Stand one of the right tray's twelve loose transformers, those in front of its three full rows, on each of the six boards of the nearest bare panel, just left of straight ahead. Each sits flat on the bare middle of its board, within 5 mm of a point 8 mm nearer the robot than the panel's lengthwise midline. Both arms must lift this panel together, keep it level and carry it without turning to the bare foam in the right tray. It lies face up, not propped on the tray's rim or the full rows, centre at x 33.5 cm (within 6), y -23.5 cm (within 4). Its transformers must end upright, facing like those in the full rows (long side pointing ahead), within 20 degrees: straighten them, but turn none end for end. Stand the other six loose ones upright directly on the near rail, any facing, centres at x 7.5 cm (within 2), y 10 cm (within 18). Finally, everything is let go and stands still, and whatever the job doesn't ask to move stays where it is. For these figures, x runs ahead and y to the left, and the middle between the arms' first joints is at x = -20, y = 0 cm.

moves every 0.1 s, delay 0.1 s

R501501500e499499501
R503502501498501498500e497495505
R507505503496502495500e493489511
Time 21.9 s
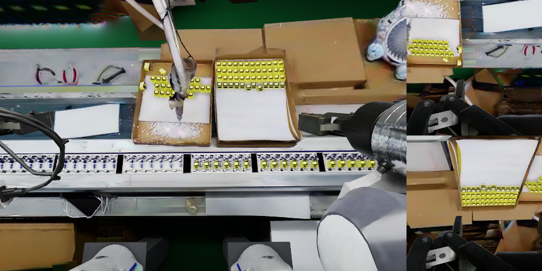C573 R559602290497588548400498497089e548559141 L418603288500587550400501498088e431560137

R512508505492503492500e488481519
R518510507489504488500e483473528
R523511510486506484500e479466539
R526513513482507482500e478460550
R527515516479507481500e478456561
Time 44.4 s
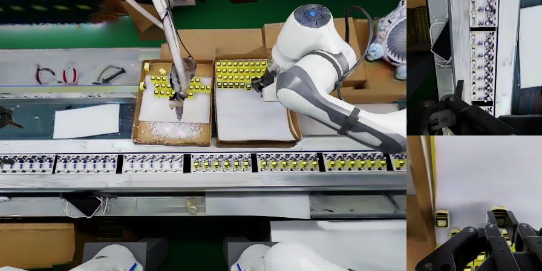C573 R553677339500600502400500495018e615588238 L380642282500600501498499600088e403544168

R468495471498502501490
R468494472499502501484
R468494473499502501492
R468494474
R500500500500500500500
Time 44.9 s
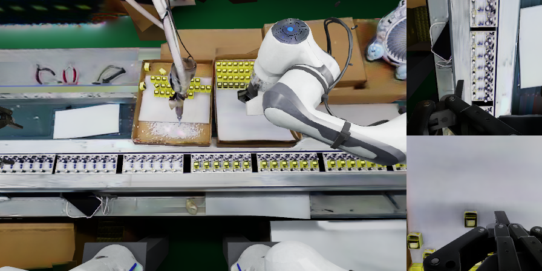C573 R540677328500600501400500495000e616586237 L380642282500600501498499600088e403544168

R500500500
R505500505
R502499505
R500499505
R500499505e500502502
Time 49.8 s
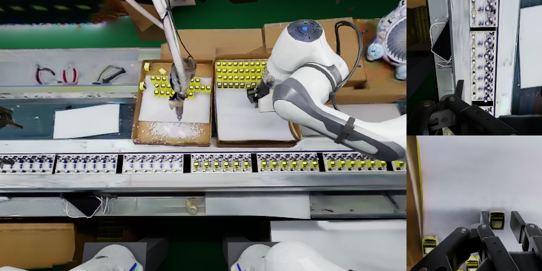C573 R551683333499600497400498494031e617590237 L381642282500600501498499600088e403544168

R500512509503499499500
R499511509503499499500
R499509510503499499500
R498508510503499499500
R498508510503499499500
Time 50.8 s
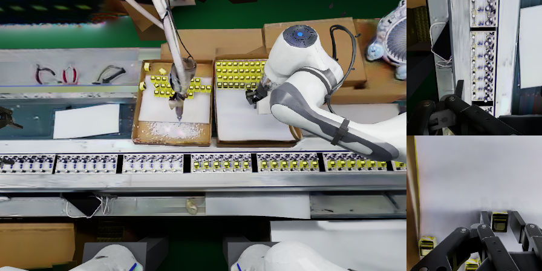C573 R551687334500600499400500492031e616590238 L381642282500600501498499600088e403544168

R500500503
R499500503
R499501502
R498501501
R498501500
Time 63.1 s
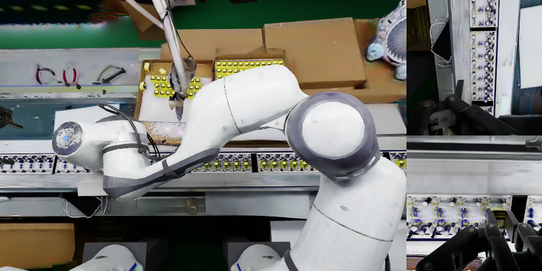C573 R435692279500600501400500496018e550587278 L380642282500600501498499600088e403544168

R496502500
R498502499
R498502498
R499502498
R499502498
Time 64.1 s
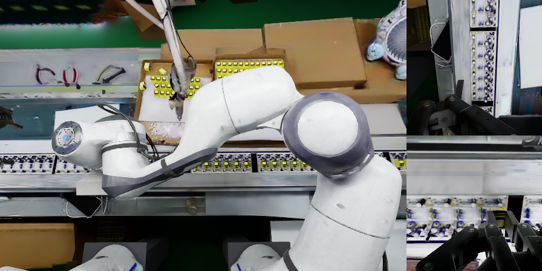C573 R434693279499600500400499497018e549589279 L380642282500600501498499600088e403544168

R502498501
R502498501
R502499501
R501499501
R500500502
R498500503
R498502502
R497503502
R497506500
R497508500
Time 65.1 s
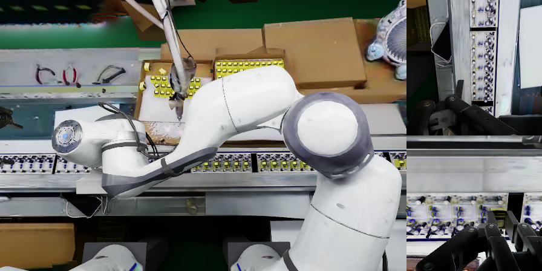C573 R434693280499600501400499498018e549589279 L380642282500600501498499600088e403544168

R497509499
R496510499
R496508499
R497506499
R499504499
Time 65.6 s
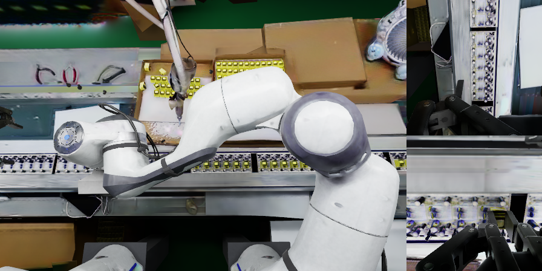C573 R434694280500600501400500497018e549590279 L380642282500600501498499600088e403544168

R501503499
R502502499
R502502499
R502502499
R502502499
R502502499
R502502499
R501501499
hold
R500500498
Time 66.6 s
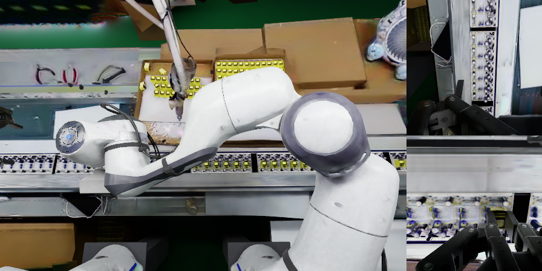C573 R435695281500600501400500498018e549590279 L380642282500600501498499600088e403544168

R500500498
R500500498
hold
hold
hold
hold
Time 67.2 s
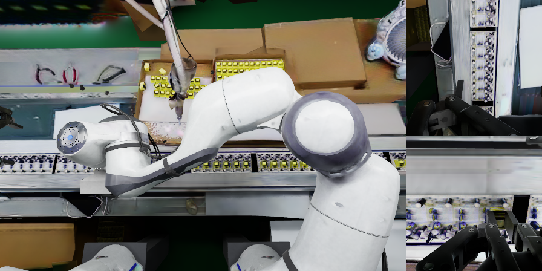C573 R435695280499600500400499498018e549590279 L380642282500600501498499600088e403544168

hold
R500500500500500500514
R500500500500500500508
R500500500500500500508
hold
hold
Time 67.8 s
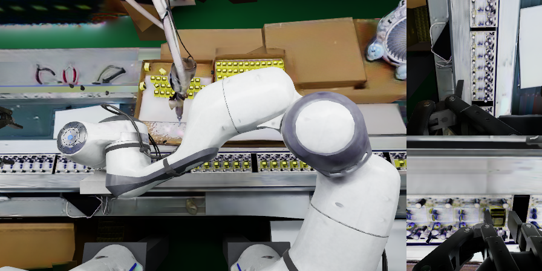C573 R435695280499600500400499498025e549590279 L380642282500600501498499600088e403544168

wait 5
R500498500
R500497500
R500492501
R500487501
R500480501
R501474500
R507473500
R513473500499500497500
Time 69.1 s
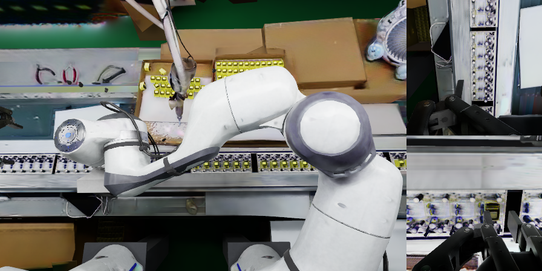C573 R433691281496600501400496497025e551590279 L380642282500600501498499600088e403544168

R523476501498500496500
R530479502499500496500
R538483504499500496500
R544486504499500496500
R547487504499500496500
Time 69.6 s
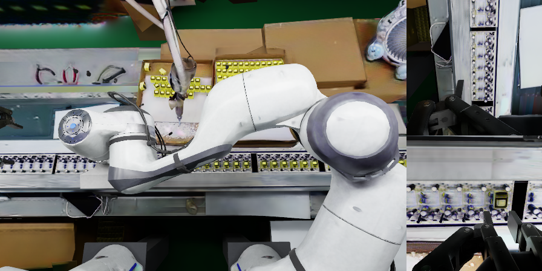C573 R439686283496600500400496497025e558588278 L380642282500600501498499600088e403544168

R548488504500500496500
R548487504500500496500
R547488504500500496500
R546488505500500496500
R546488505500500496500
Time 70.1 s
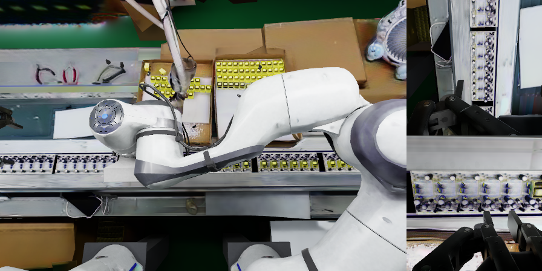C573 R454684287496600500400496497025e572586274 L380642282500600501498499600088e403544168

R545488505500499496500
R545488505500499496500
R545488505500500496500
R546488505500500496500
R546489505500500496500
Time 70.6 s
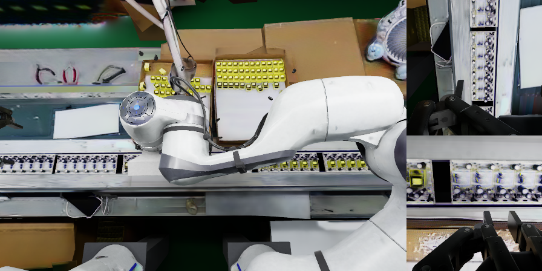C573 R469682291496600500400496496025e585585267 L380642282500600501498499600088e403544168

R546489505500500495500
R546489505499500495500
R546489505499500495500
R545489505499500496500
R545489505499500496500
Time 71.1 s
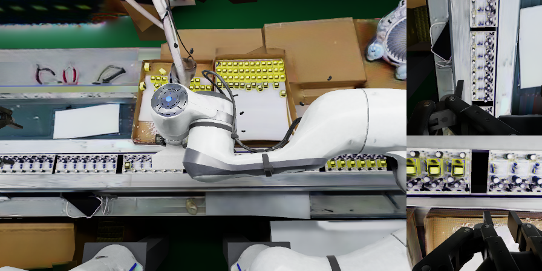C573 R485680296496600501400496496025e598584257 L380642282500600501498499600088e403544168

R545489504499500496500
R544489504499500496500
R543490505498500496500
R542490506498500496500
R540491509498500497500
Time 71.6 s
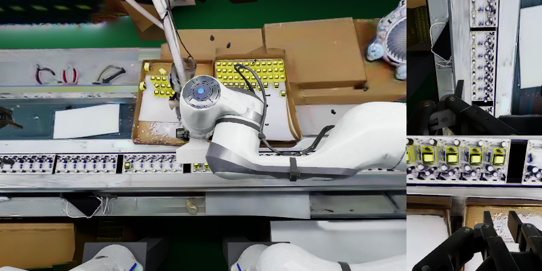C573 R498679299497600502400497495025e606583249 L380642282500600501498499600088e403544168

R538492512498500497500
R537493515498500497500
R535494518497500497500
R534494522497500497500
R534494525497500498500
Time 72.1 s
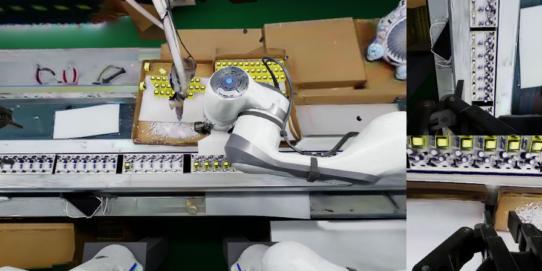C573 R513678306498600503400498494025e612583240 L380642282500600501498499600088e403544168

R533495527497500498500
R534497526497500499500
R534498526496501499500
R533498526496501499500
R533498526496501500500
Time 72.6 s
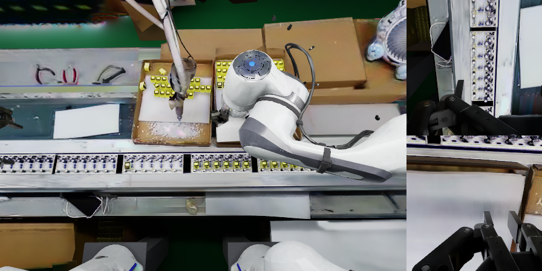C573 R524678315499600503400499493025e614584237 L380642282500600501498499600088e403544168

R532498526496501500500
R532498526496501500500
R531499525496500501500
R531499525496500501500
R530499525496500501500
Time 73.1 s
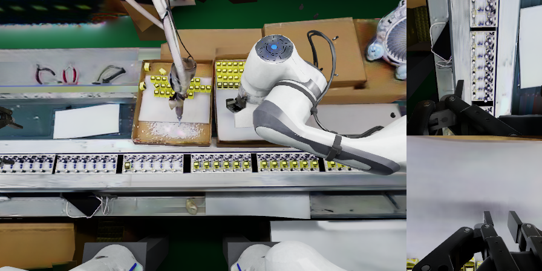C573 R536678325501600504400501493025e615584236 L380642282500600501498499600088e403544168

R530499525496501502500
R529499526495501502500
R529499526495501502500
R529499525495501502500
R527499526495500502500
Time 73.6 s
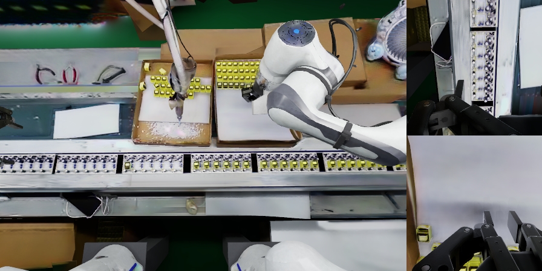C573 R548679334501600504400502493025e616586236 L380642282500600501498499600088e403544168

R526500526495500502500
R525500527495500502500
R525500527495501502500
R523500526495501503500
R520500524495501503500
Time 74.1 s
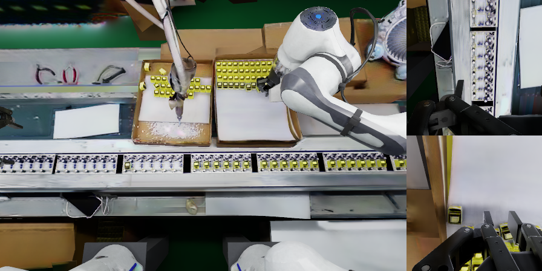C573 R560679343502600504400502492025e616588237 L380642282500600501498499600088e403544168

R514501520495500503500
R510502517495500503500
R506502515495500503500
R504502513495501502500
R502502512496501502500
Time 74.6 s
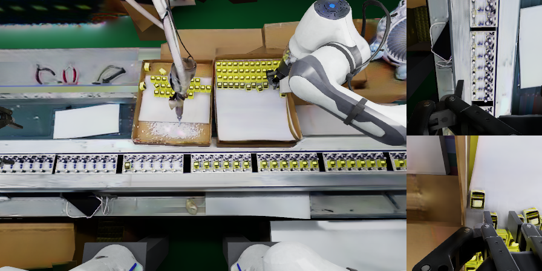C573 R567679350501600504400502492025e615590240 L380642282500600501498499600088e403544168

R499501508496501502500
R499501508496500502500
R499502508496500502500
R500503510496500502500
R498503509496501503500
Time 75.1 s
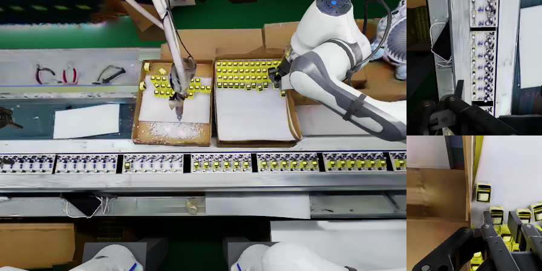C573 R569680353502600504400502492025e615591241 L380642282500600501498499600088e403544168

R497503509496501503500
R496502507496501502500
R496502505496501502500
R496501503496500502500
R496500503496500502500
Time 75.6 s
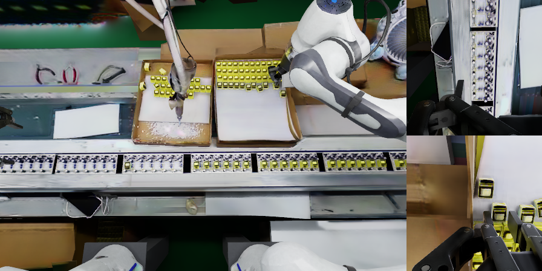C573 R569681355501600504400501492025e614592243 L380642282500600501498499600088e403544168

R496500502496500502500
R496500502496501502500
R496500502496501502500
R496500502497501502500
R498500501
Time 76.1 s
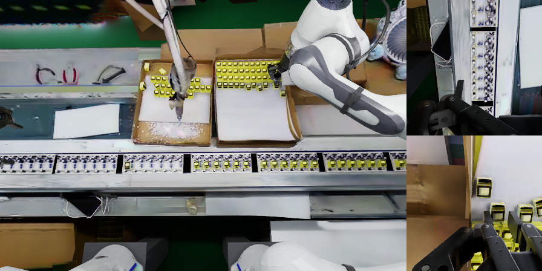C573 R569681355500600501400500492025e613593244 L380642282500600501498499600088e403544168

hold
hold
R501500498
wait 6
R501501499500499500506
R500502499500499500506
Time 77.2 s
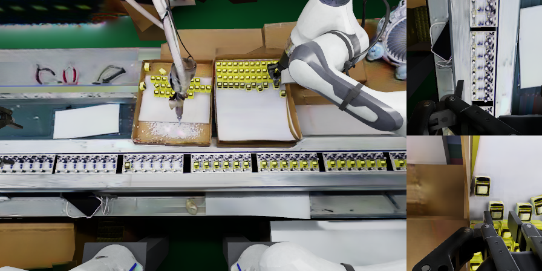C573 R568681355499600499400499493026e613593246 L380642282500600501498499600088e403544168

R500506499500499500505
R500509499
R500508499
R499509500
R498510501
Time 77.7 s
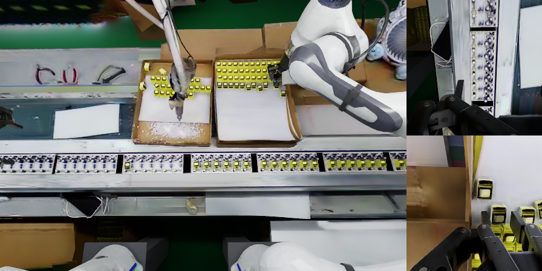C573 R569683355499600498400499492031e613594245 L380642282500600501498499600088e403544168

R498509502
R498509503
R498508504
R498507505503499499500
R498506505503499499500
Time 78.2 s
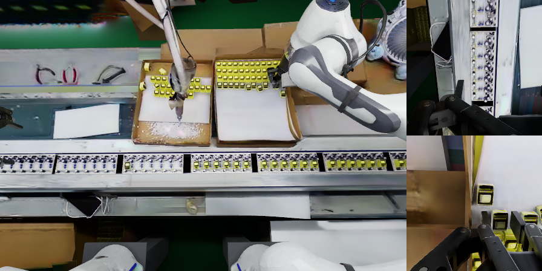C573 R569685354498600497400498493031e613595245 L380642282500600501498499600088e403544168

R498505506503499499500
R498504506503499498500
R498503506503499498500
R498503506503499498500
R498503506503499498500
R499503505503499498500
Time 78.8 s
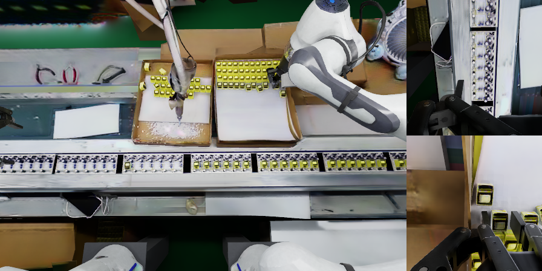C573 R569686354498600498400498492031e613595246 L380642282500600501498499600088e403544168

R499503503
R500502501
hold
hold
hold
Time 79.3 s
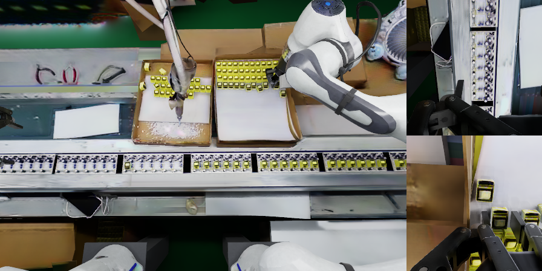C573 R568687355500600500400500491031e613595246 L380642282500600501498499600088e403544168

hold
R500499499500501500469
R500499499500501500469
R500499499500501500472
R500499499500500500483
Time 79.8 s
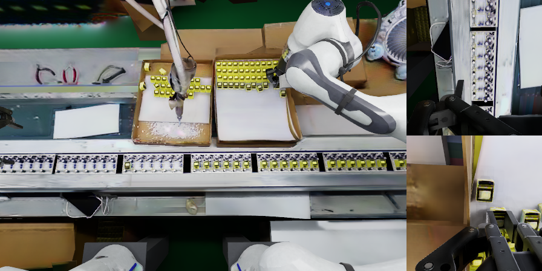C573 R568687355500600500400500491017e613595246 L380642282500600501498499600088e403544168

R500499499500500500483
R500499499500500500483
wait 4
R500498500
R500496500
R500492500
R500488500
R500482499
R500478498
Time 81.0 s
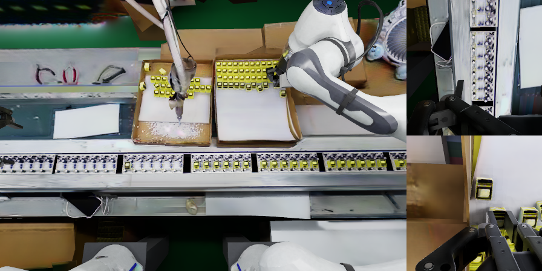C573 R568685356499600501400499492017e613595245 L380642282500600501498499600088e403544168

R498477493
R495477489
R489481483497500500490
R484485479496500500490
R478489473496501499490
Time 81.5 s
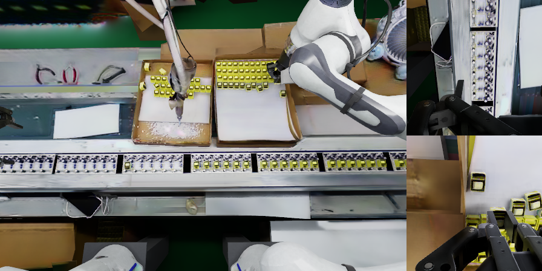C573 R566678355498600503400499491017e614594244 L380642282500600501498499600088e403544168

R475492469496501499490
R472493466496501498490
R472494465496501498490
R473494466497501498490
R474495467497501498490
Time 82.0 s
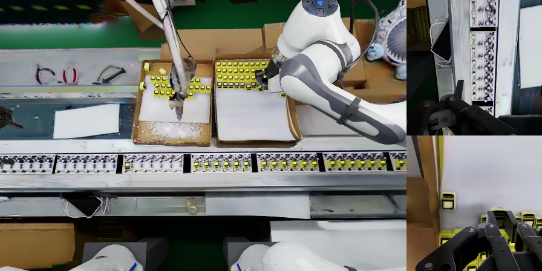C573 R554677345498600502400498492017e615592241 L380642282500600501498499600088e403544168

R474495468497500499490
R474495469
R474495470
R474495470498501499490
R474495471
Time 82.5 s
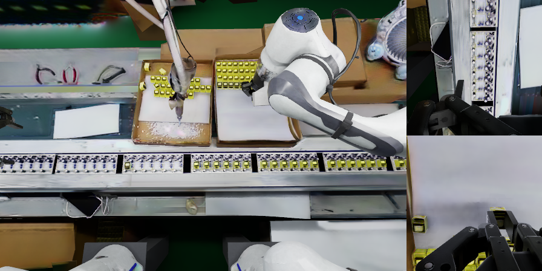C573 R544677336498600501400498492017e616590239 L380642282500600501498499600088e403544168

R474495471
R474494472
R474494472498501498490
R475495472498502498490
R475495472498502498490
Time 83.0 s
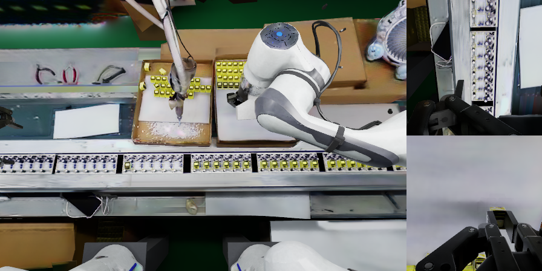C573 R532676325497600501400498493017e616589238 L380642282500600501498499600088e403544168

R475495473499501498490
R475495473
R475495474499501497490
R475496475498501497490
R474496476498501497490
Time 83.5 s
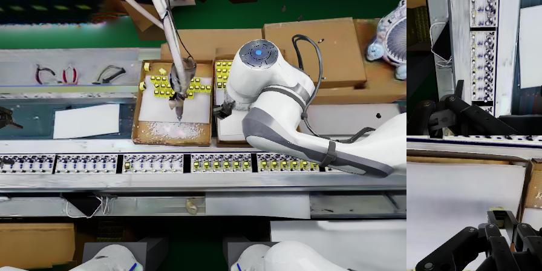C573 R522675315497600501400497493017e615587238 L380642282500600501498499600088e403544168

R473496477498501497490
R472496477498501497490
R471496477498501497490
R471496478498501497490
R470497479498501497490
